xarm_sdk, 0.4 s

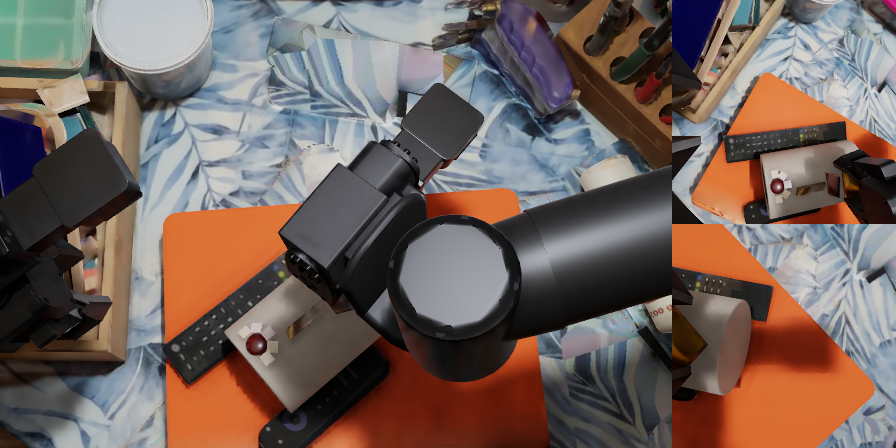R 311 -20 162, 0 0 -100, -67 -74 0, 46. L 294 190 254, 14 -24 -96, -87 -50 0, 36. Camera 140 1 998, 25 -1 -97, -5 -100 0
right.set_servo_cartesian([310.8, -20.3, 161.6, -180.0, -0.2, -42.3])
right.set_gripper_position(367)
left.set_servo_cartesian([294.5, 189.7, 253.6, 179.9, -16.2, -60.0])
left.set_gripper_position(285)

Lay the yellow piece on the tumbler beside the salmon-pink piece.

right.set_servo_cartesian([309.4, -20.1, 161.8, -179.9, -0.3, -41.7])
right.set_gripper_position(487)
left.set_servo_cartesian([294.5, 189.8, 253.8, 180.0, -16.1, -60.1])
left.set_gripper_position(293)
